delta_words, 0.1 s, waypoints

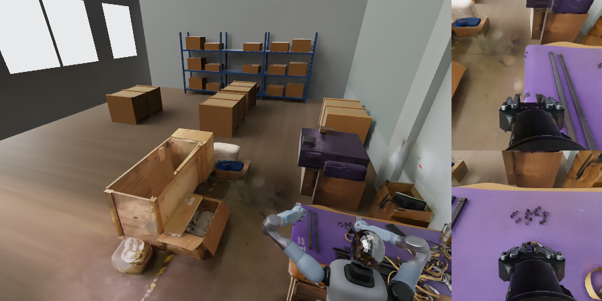R 1062 1531 1361, 17 82 54, 96 0 -29, 11. L 603 1451 1428, 18 82 54, 95 -1 -30, 42. Camera 1565, 0 47 88, 100 0 0

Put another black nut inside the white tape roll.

R left 9 up 4 near 22 tipaway 1 ccw 1 close 11 L right 0 tipaway 0 open 1
